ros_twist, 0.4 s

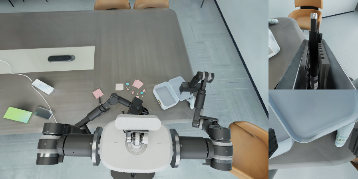R 489 -422 150, 3 0 -100, 0 -100 0, 80. L 299 -90 159, -29 -88 -39, -95 31 -1, 9. Camera -109 20 1345, 46 -1 -89, 2 -100 2

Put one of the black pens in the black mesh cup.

right_twist: {linear: {x: 0.000, y: 0.000, z: 0.000}, angular: {x: 0.00, y: 0.00, z: 0.00}}
right_gripper: {position: 0.080}
left_twist: {linear: {x: 0.005, y: 0.015, z: -0.037}, angular: {x: 0.00, y: 0.00, z: 0.00}}
left_gripper: {position: 0.000}
